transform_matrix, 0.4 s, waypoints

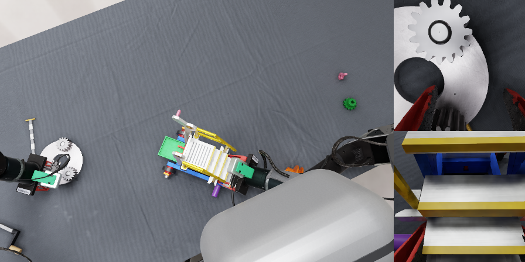R 264 -49 48, 61 56 -55, 67 -74 0, 72. L 478 435 27, -12 -13 -98, -76 64 1, 59. Camera 217 68 923, 21 -10 -97, -44 -90 0
right matrix: 0.410 0.674 0.615 0.264 0.371 -0.738 0.563 -0.049 0.834 -0.003 -0.552 0.048; gripper: 0.072
left matrix: -0.633 -0.765 -0.119 0.478 -0.754 0.644 -0.131 0.435 0.177 0.007 -0.984 0.027; gripper: 0.059

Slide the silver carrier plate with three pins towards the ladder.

right gripper: 0.031
left matrix: -0.643 -0.757 -0.121 0.476 -0.745 0.654 -0.133 0.432 0.179 0.005 -0.984 0.014
